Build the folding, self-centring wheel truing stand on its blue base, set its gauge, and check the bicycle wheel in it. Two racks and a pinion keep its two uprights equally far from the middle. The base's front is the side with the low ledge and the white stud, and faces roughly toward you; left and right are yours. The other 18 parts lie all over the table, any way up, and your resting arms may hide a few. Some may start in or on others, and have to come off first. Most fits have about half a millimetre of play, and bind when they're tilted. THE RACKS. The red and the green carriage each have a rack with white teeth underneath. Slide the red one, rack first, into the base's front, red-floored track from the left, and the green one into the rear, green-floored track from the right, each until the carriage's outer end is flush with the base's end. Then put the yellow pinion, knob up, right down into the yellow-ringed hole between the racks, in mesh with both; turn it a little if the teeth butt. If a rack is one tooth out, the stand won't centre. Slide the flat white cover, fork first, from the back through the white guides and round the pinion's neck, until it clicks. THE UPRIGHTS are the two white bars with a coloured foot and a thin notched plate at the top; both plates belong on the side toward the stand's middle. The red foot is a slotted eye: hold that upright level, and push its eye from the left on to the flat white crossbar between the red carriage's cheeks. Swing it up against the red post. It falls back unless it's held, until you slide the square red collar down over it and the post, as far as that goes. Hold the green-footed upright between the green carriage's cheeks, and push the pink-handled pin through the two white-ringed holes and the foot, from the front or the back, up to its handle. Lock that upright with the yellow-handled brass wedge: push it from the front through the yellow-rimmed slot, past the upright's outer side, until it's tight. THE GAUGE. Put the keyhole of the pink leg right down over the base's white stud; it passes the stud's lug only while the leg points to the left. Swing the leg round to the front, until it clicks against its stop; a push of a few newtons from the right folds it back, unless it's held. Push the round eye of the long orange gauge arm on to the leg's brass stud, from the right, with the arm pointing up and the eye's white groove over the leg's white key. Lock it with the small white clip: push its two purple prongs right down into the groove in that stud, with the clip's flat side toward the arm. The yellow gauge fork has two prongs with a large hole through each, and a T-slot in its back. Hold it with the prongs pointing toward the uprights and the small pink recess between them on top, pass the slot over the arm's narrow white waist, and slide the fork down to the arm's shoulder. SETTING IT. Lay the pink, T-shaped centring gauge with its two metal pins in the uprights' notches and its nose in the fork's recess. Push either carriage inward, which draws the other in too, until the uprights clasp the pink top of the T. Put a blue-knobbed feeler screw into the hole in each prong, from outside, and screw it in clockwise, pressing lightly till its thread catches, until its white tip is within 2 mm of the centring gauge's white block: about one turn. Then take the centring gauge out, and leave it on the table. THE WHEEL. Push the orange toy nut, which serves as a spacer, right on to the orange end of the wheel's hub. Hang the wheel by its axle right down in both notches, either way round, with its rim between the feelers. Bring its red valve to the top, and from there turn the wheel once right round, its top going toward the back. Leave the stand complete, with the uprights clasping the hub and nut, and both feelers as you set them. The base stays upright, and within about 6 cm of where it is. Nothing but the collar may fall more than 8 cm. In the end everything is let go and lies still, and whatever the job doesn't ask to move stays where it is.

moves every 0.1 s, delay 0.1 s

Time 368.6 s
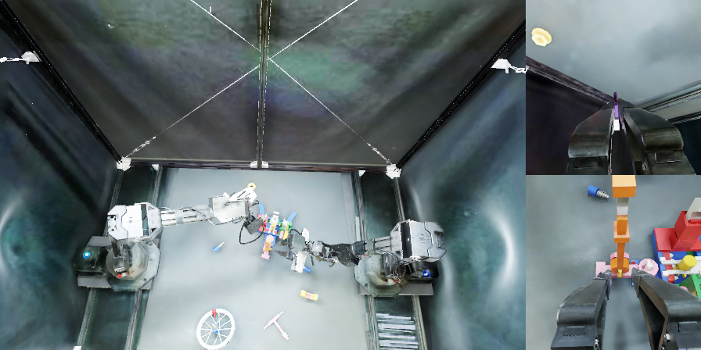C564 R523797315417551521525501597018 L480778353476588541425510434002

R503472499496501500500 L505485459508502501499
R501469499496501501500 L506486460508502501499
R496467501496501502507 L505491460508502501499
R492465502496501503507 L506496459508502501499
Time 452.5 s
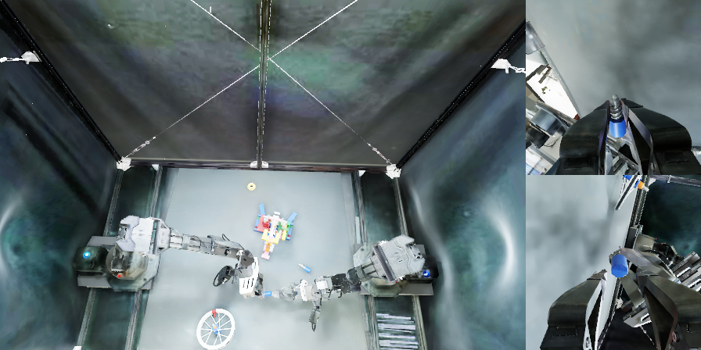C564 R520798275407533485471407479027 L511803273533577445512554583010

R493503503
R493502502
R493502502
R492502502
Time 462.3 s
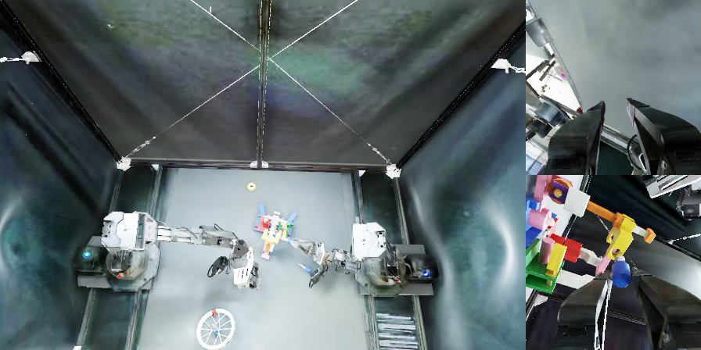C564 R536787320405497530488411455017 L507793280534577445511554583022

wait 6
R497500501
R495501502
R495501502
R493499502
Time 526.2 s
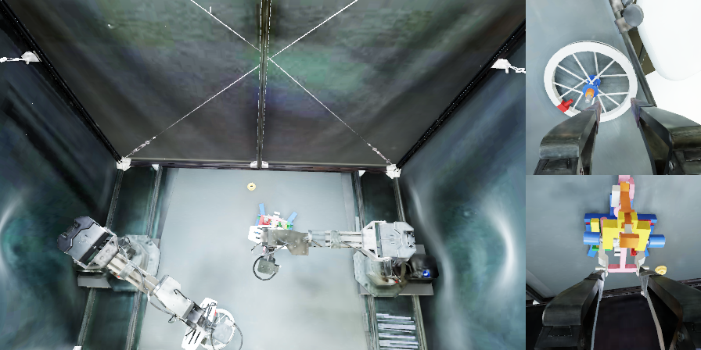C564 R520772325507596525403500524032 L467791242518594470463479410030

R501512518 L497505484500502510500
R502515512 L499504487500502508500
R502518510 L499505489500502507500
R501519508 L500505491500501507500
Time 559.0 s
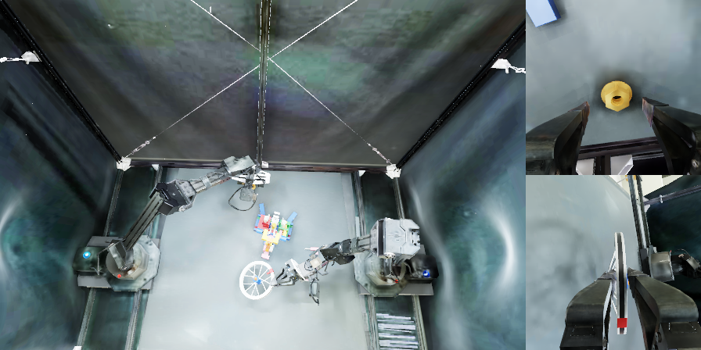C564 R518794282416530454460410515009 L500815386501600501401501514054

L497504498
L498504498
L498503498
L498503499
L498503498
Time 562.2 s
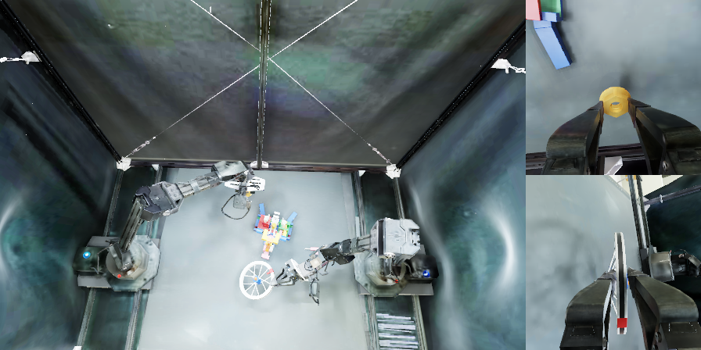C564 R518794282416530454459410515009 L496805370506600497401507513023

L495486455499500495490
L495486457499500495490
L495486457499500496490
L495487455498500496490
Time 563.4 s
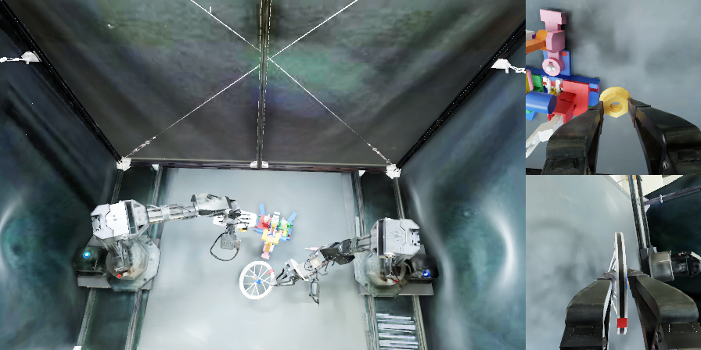C564 R518794282416530454459410515009 L492793330521598492403521511023

L499490457498500495490
L499491457498500495490
L501491457498500495490
L502490456498500495490
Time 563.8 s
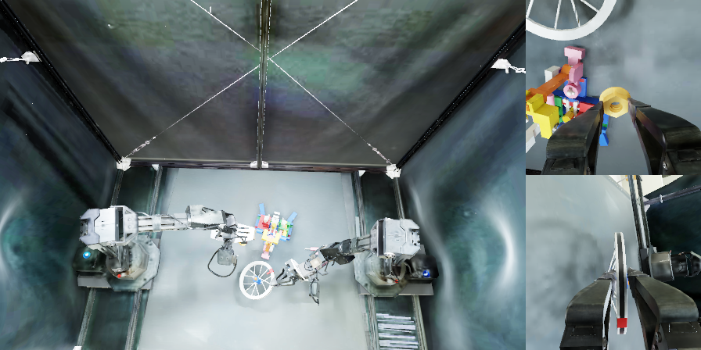C564 R518794282416530454459410515009 L493789316527596491404528510023

L502491459498500496490
L504492459497500495490
L506493460497500495490
L507494462498500495490
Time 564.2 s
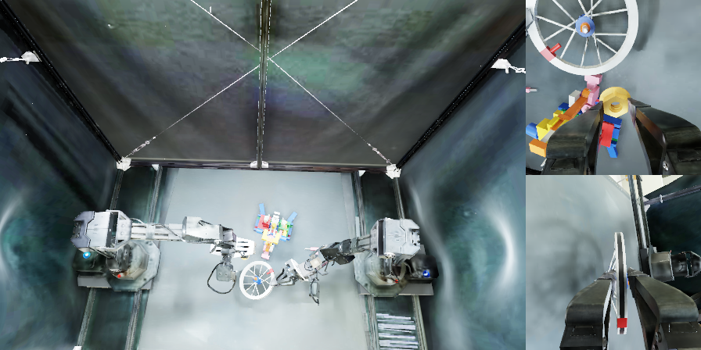C564 R518794282416530454459410515009 L495786303533594488406534508023

L504497473499500496490
L504498478499501496490
L505499481498500497490
L502502485
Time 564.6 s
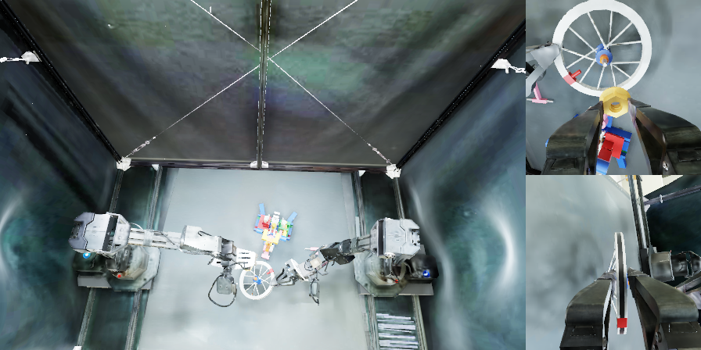C564 R518794282416530454459410515009 L498784295537592487408538508023

L503504485499500498490
L504505486
L504507486499500498490
L502508488
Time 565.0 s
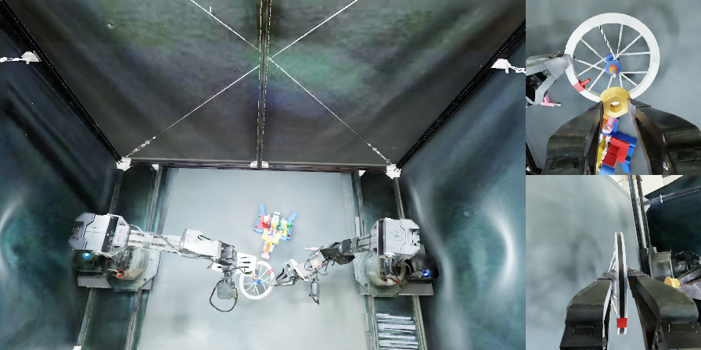C564 R518794282416530454459410515010 L500783292540590486409542507023

L501511491
L500514494
L500516495
L500516494
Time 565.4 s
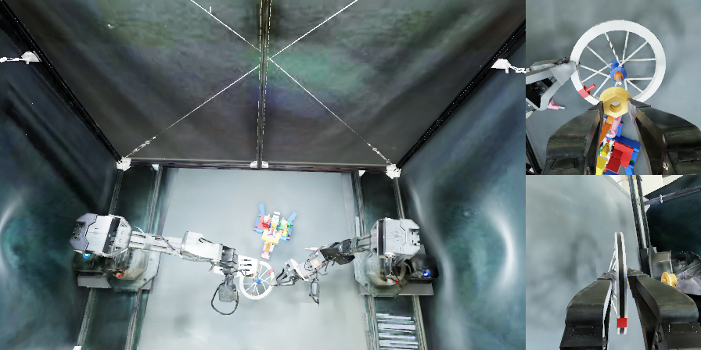C564 R518794282416530454459410515010 L501785290542590486410543507023

L499513494
L497511495
L497508495
L497508495
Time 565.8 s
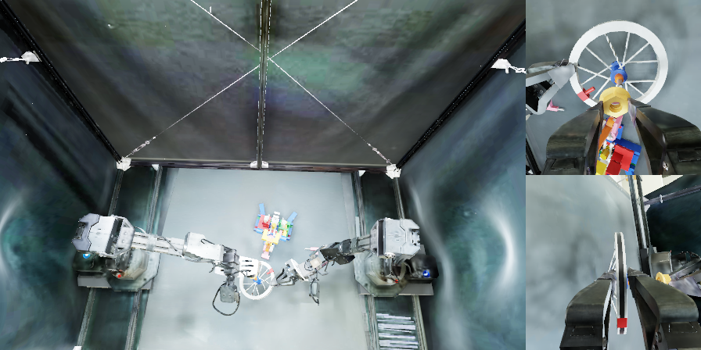C564 R518794282416530454459410515010 L502786290542590486410543507023

L496509496
L497508496
L497506496
L498504498
L499502500
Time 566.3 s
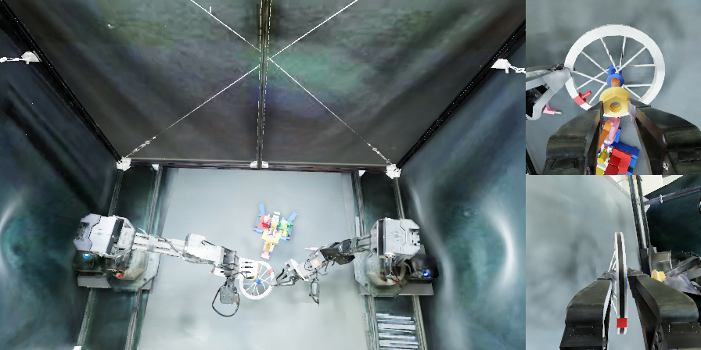C564 R518794282416530454459410515010 L501788289540590485409542507023

hold
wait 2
L500504499
L502506498
L503507497500501499490
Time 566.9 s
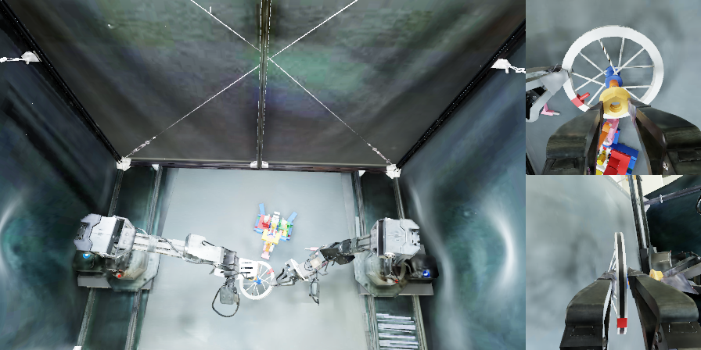C564 R518794282416530454459410515010 L501789289540590485409541507023

L503505498
L501503499
hold
hold
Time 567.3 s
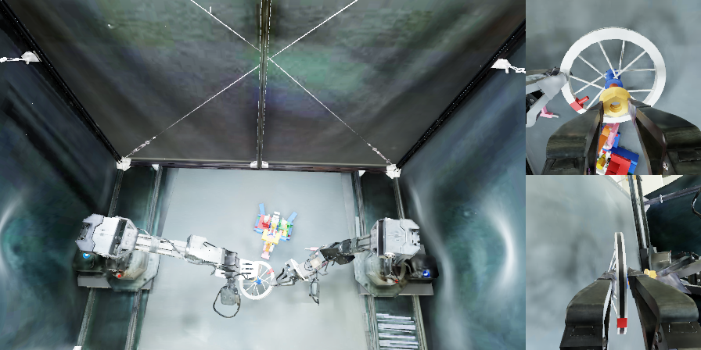C564 R518794282416530454459410515010 L501790288540590485409542506023

hold
hold
hold
L500501499
L500503499
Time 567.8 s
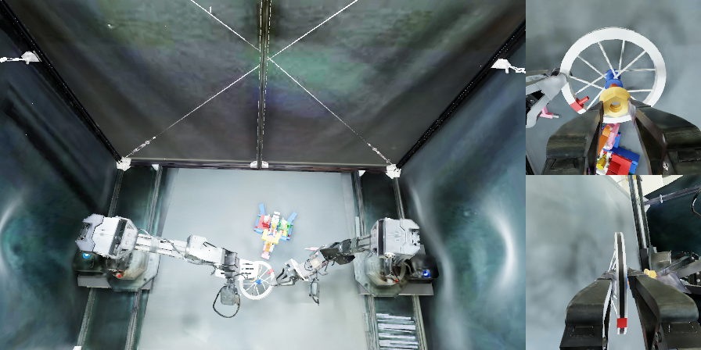C564 R518794282416530454459410515010 L502790288541590485410542507023

L501502499
L501502500
L503505499
L504508499
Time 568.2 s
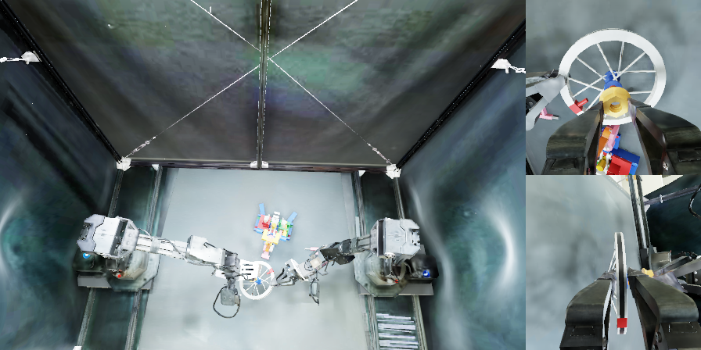C564 R518794282416530454459410515010 L502792288540590485409542508023

L505509499
L505508499
L504505499
L504505498
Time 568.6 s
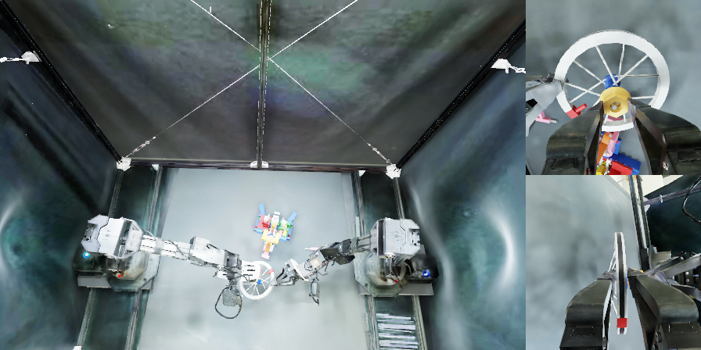C564 R518794282416530454459410515010 L503794288541590485410542508023

L504506499
L503506498
L502505498
L502505498
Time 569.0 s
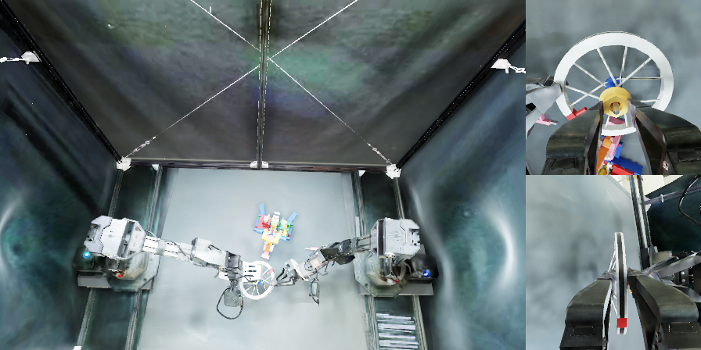C564 R518794282416530454459410515010 L504796287541590485410543507023

L501503499
L501502499
hold
L500502499
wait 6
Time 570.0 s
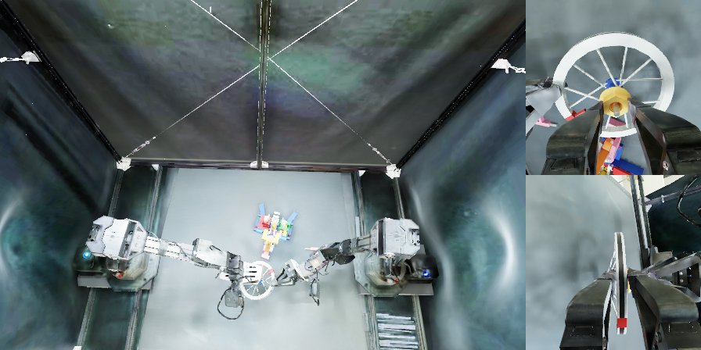C564 R519794282417531454459410515009 L505797287541590485410542508023

hold
L500501500501500500522
L499500500501500500522
L499500500500499500518
L500497500
L501497500
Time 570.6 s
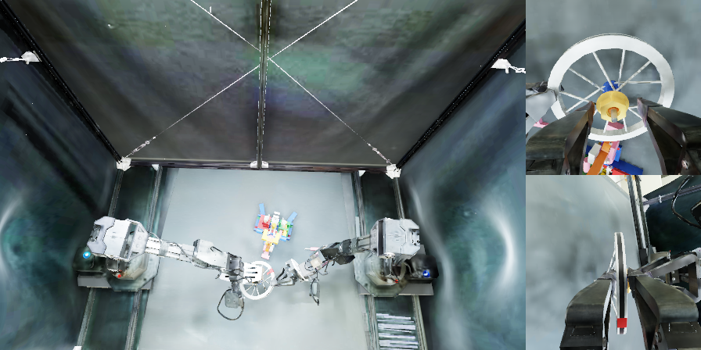C564 R518794282416529454460410516009 L504798287540590485409541508044

L501497501
L501497501
L498491501
L496486503
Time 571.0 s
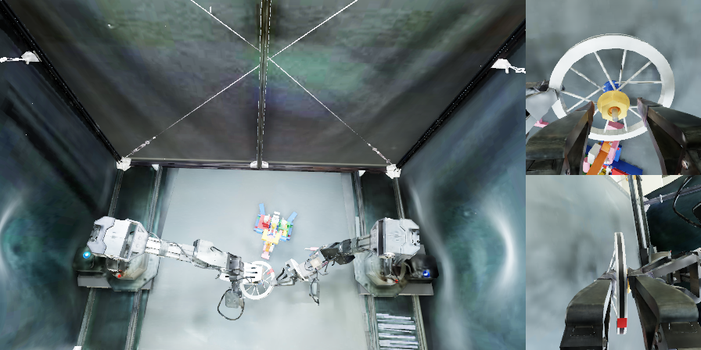C564 R518794282416530454459410515009 L504798287540590485409542508044

L489473505
L484462507
L488472506
L494486505
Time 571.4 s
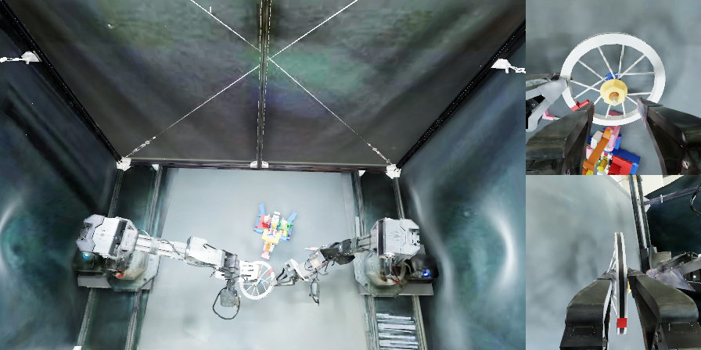C564 R518794282416530454459410515009 L501789287541590485410542508044

L498497505
L498499505
L499498505
L499498505
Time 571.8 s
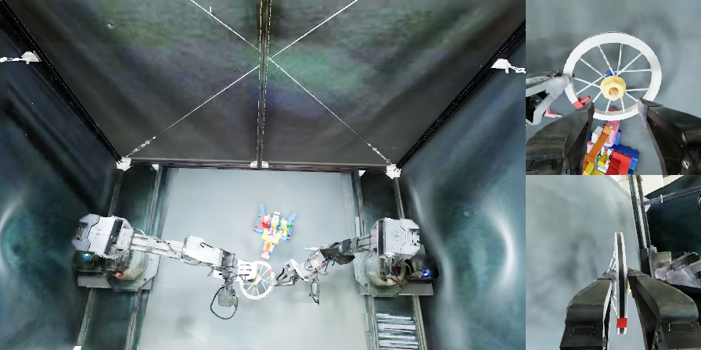C564 R518794282416530454459410515009 L500787287541590485410542508044

L500499504
L500499502
hold
hold
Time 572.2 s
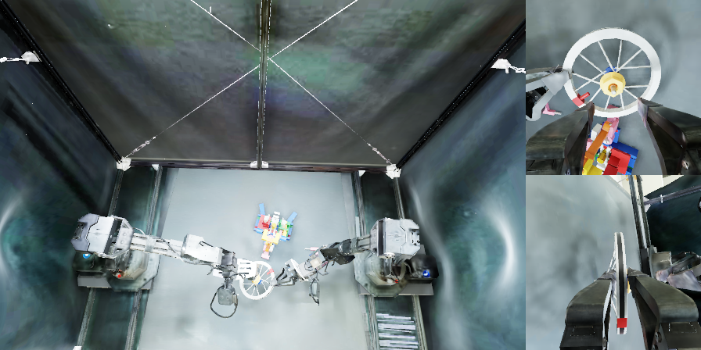C564 R518794282416530454459410515009 L500787289541590485410542508044

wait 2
L497498506495495499500
L494495511490490498500
L493492519487487497460
L492491524486486496460
L491492527486485496470
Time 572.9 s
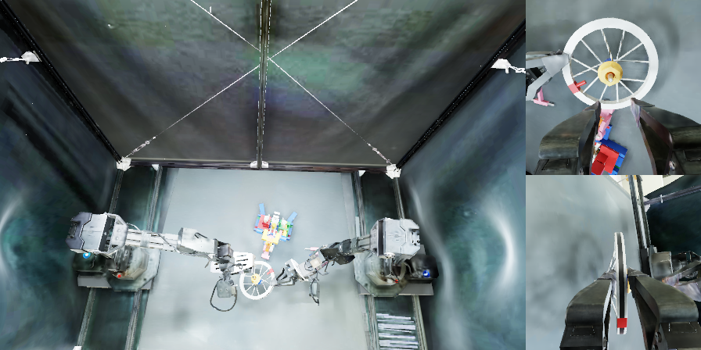C564 R518794282416530454459410515009 L497785294545587479411544490010

L491492530486485497490
R501488500500500503491 L490495532486485497500
R502475501500500506491 L490496532485485497500
R506465503507502507491 L490499532486485498500
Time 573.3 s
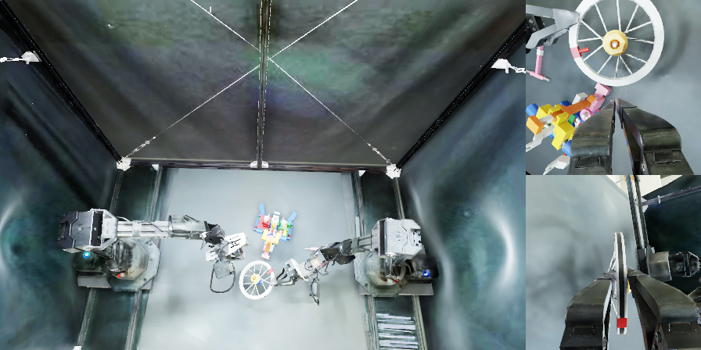C564 R518790282415527454463408514009 L494782306553581474417544467000

R509463505513505505491 L492500531486486498500
R509474504512505503491 L494501521490490498500
R510476504513505501491 L495503521489490498500
R511475509515508500491 L494505523488489498500
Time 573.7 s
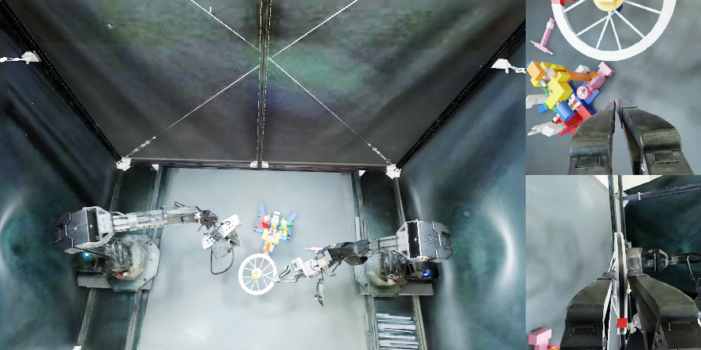C564 R519778284411526462470405504009 L491782314558576472423541451000

R510481508512506500491 L495505519491491499500
R510482510511508498491 L496509520490490499500
R510480515512511496491 L498511520488490499500
R508483512510509496491 L498512518490491500500
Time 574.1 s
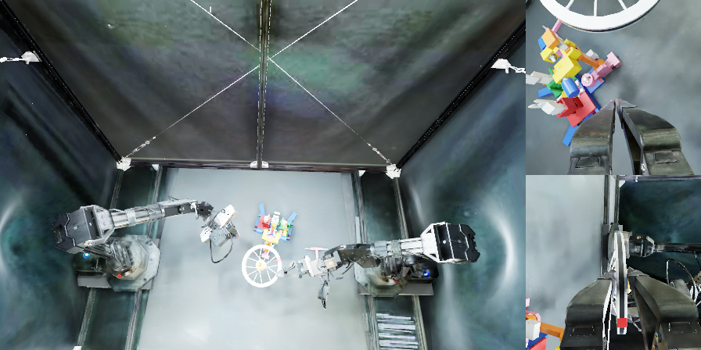C564 R523767289408531478470405490009 L490782323565570471432537437000

R506480515508510494491 L498515520489490500500
R504475521509512493491 L501518520488489499500
R503481516507510494491 L501515516490491499500
R503483516505510491491 L503518518488490499500
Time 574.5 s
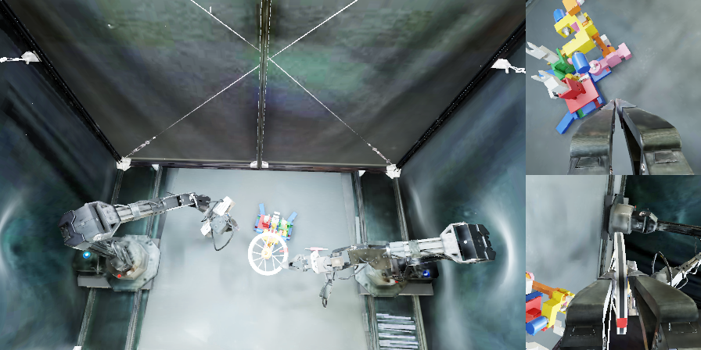C564 R525759295408538494463408485009 L490785331570566473442531425000

R502483520504513488491 L506521518487489499500
R502480525505514485491 L511526523485486499500
R501481527506514483491 L515527524484486498500
R500485525503513481491 L522526521485486497500
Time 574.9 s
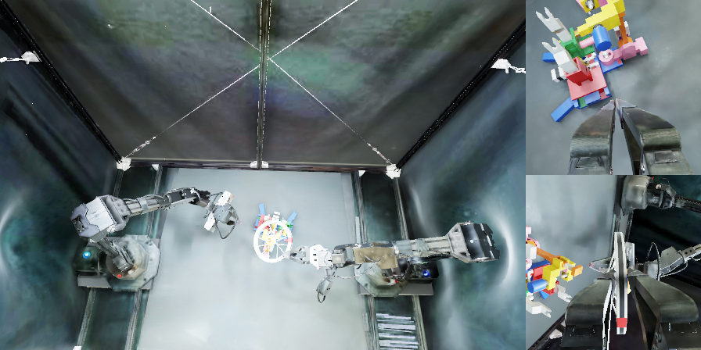C564 R527752304415552510447416488009 L492793337575560473454519413000

R499490524501512480491 L528525521486485497500
R498494523499511479491 L527520516489488497500
R498496524498511479491 L523516510491492498500
R498498523497511479491 L521511505493494498500
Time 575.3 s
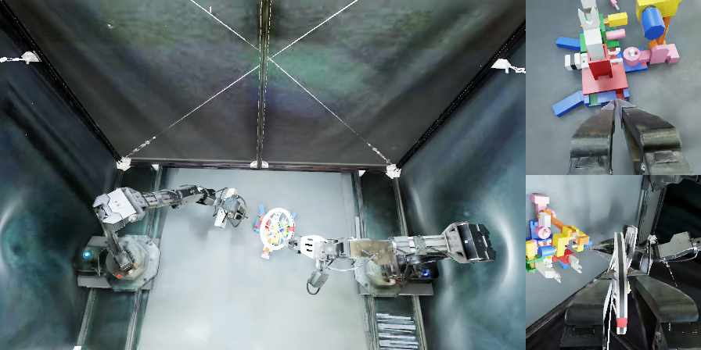C564 R528748311432570520428431498009 L500799344581554477469507405000

R497499522496510479491 L522509502494494498500
R496501521495509479491 L522507497496497499500
R495502521495508478491 L522505493
R495504520494508478491 L516503493
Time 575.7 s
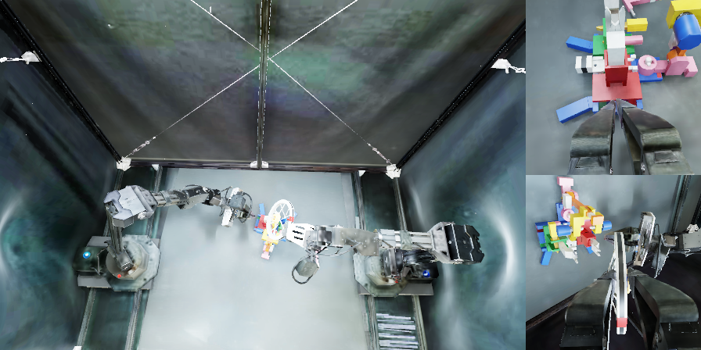C564 R527747318451584522415448509009 L505801345583552480475502403000

R494505519493507479491 L510501494
R494508518492506479491 L506502496
R493510517492505479491 L505502497
R492514516492504480491 L504501496
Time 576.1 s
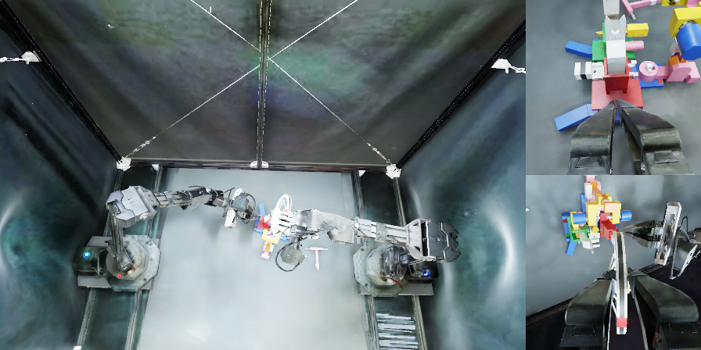C564 R525749325477596517406474522009 L507801345583552480475502403000

R492518515492503482491 L504502496
R490523512494502486491 L503501497
R491525509497501490491 L503501497
R494518505498499494491 L501500498
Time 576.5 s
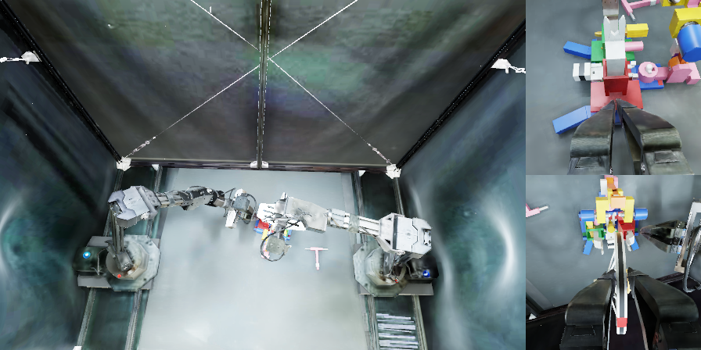C564 R522756329495599510404492527009 L508802344583552479474502403000

R495515502499499496491
R496515501499499496491
R497514501499499496491
R498512500499499496491
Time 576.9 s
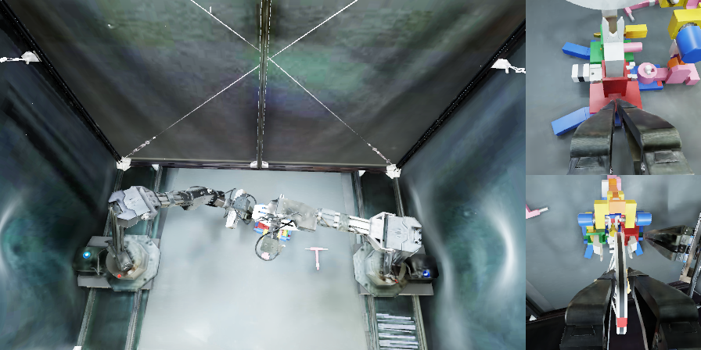C564 R520761329499600509404497527009 L508802344583552479474502403000

R499510499499499497491
R499510499
R499509499
R501509499
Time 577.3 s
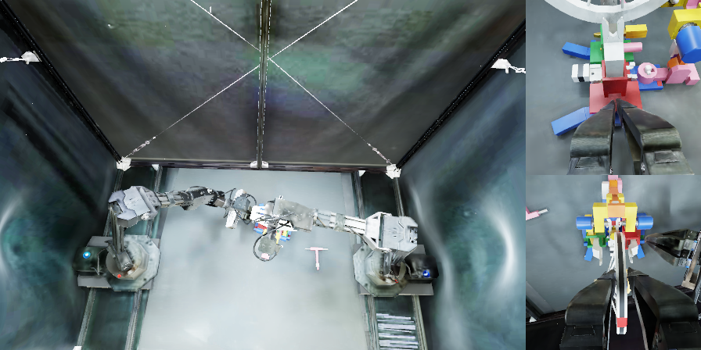C564 R519764329499600508404497527009 L508802344583552479474502403000

R502511499500499497491
R503512499500499497491
R503510499499499497491
R503508499499499497491
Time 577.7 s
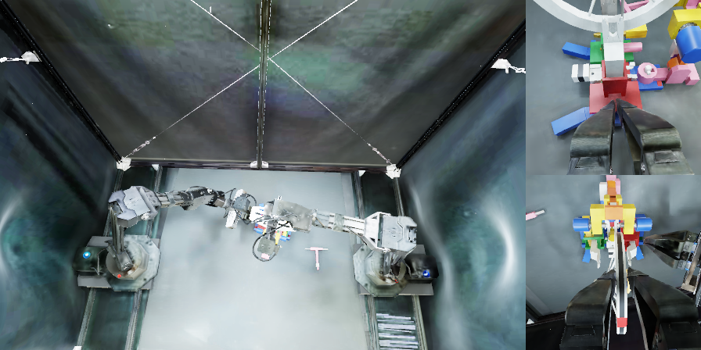C564 R519766329500600508404498526009 L508802344583552479474502403000

R503506499
R503505499
R503504499
R504504499
R503504499
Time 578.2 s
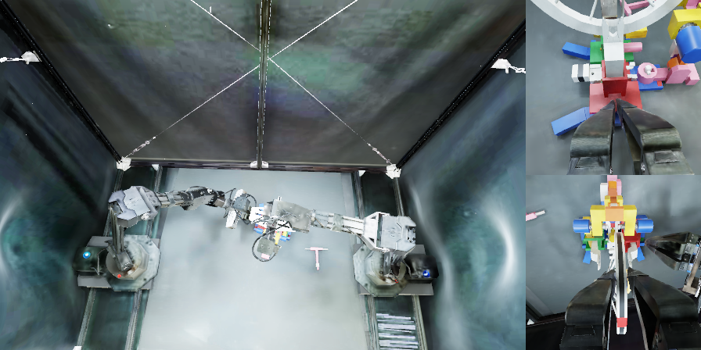C564 R519766329501600508404499526009 L508802344583552479474502403000

R503503500
R501502500
hold
hold
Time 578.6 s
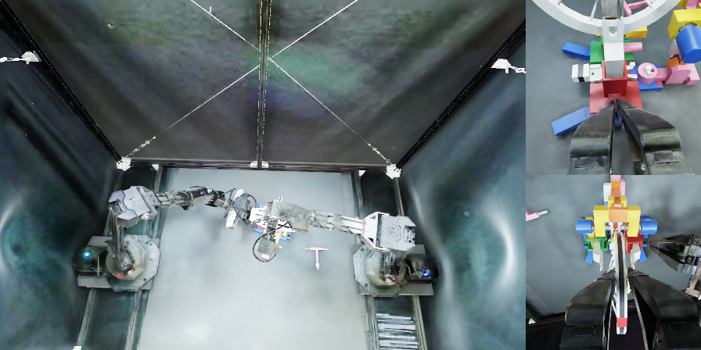C564 R520767329502600507403500526009 L508802344583552479474502404000

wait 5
R500503500
R500507500
R500510499
R501511499
R500508500
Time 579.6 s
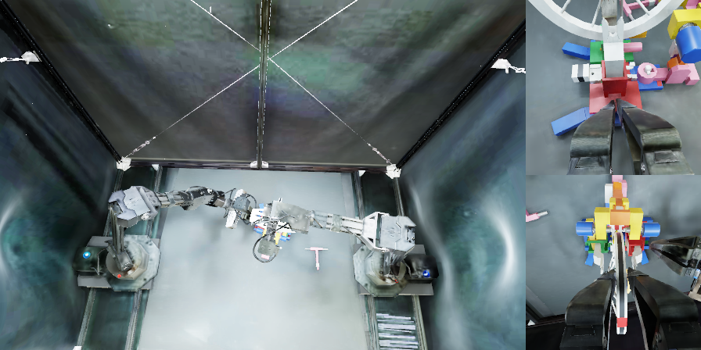C564 R520770329503600507403501526009 L508802344583552479474502404000

R500506500
R500504499
R501504500
R500504500
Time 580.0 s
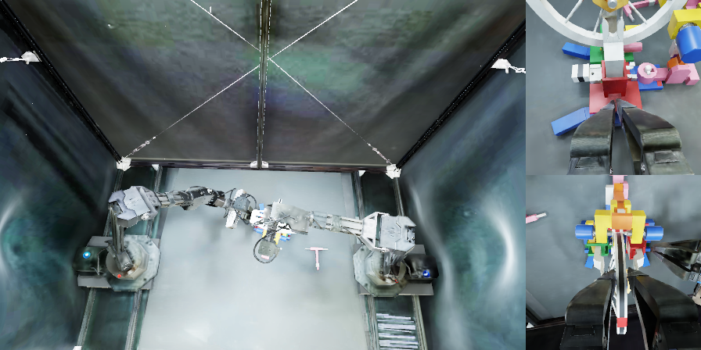C564 R520772329503600507403501525010 L508802344583552479474502404000

R500504499
R499505499
R499505500
R498505500
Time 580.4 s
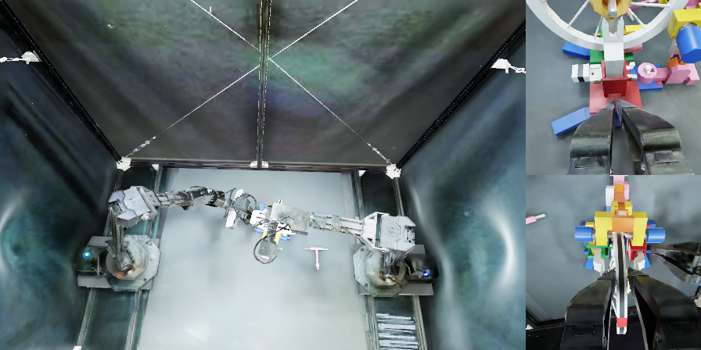C564 R520774329502600507403501525010 L508802344583552479474502404000

R498505500
R498505500
R499506500
R500506500
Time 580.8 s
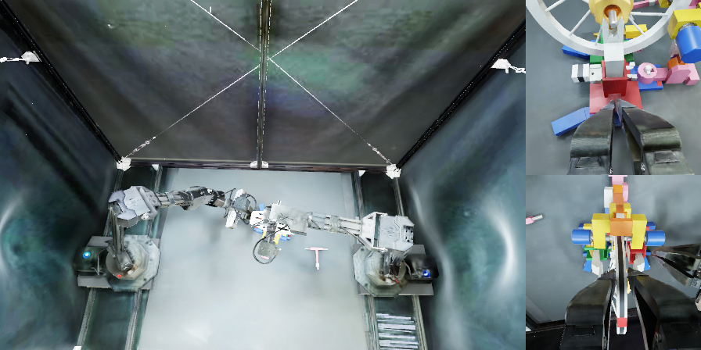C564 R520776329502600507403501525010 L508802344583552479474502404000

R500506499
R500506499
R500505500
R499505500
